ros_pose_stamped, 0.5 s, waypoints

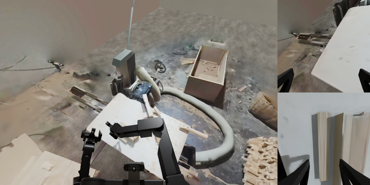R 420 161 76, 22 5 -97, 79 -60 15, 47. L 420 352 134, 94 14 -31, 1 -92 -39, 99. Camera -57 -37 1117, 66 2 -75, 1 -100 -2
right_pose: {position: {x: 0.4198, y: 0.1611, z: 0.0759}, orientation: {x: 0.887, y: 0.447, z: 0.111, w: 0.027}}
right_gripper: {position: 0.0470}
left_pose: {position: {x: 0.4197, y: 0.3517, z: 0.1342}, orientation: {x: -0.802, y: 0.112, z: -0.562, w: 0.168}}
left_gripper: {position: 0.0992}

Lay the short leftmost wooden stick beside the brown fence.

right_pose: {position: {x: 0.4330, y: 0.1764, z: 0.0709}, orientation: {x: 0.887, y: 0.447, z: 0.113, w: 0.028}}
right_gripper: {position: 0.0473}
left_pose: {position: {x: 0.4198, y: 0.3516, z: 0.1342}, orientation: {x: -0.802, y: 0.112, z: -0.562, w: 0.168}}
left_gripper: {position: 0.0990}
